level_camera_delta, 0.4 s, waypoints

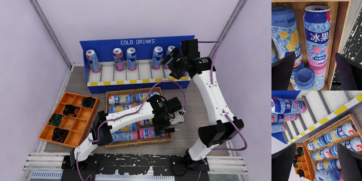R 158 560 519, -21 66 72, 70 61 -36, 79. L 110 764 266, 25 97 0, 10 -3 -99, 79. Camera 892, -1 83 56, 100 2 0

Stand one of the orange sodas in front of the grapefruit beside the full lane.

R502515489492500498501 L497502497498501501501
